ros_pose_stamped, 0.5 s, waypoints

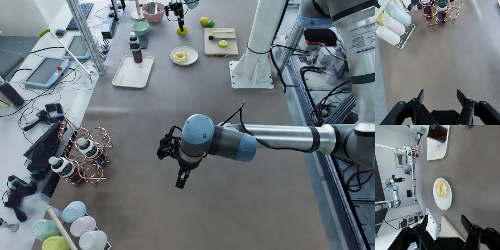R 456 -346 122, -24 82 -52, 9 -51 -85, 88. L 396 801 253, 15 -2 -99, -29 -96 -3, 88. Camera 369 1117 1014, 3 -57 -82, -100 -3 -1
right_pose: {position: {x: 0.4562, y: -0.3460, z: 0.1223}, orientation: {x: -0.865, y: -0.098, z: 0.084, w: 0.485}}
right_gripper: {position: 0.0880}
left_pose: {position: {x: 0.3963, y: 0.8011, z: 0.2534}, orientation: {x: -0.987, y: 0.146, z: -0.073, w: 0.003}}
left_gripper: {position: 0.0882}

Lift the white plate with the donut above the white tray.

right_pose: {position: {x: 0.4630, y: -0.3032, z: 0.1043}, orientation: {x: -0.872, y: -0.073, z: 0.040, w: 0.483}}
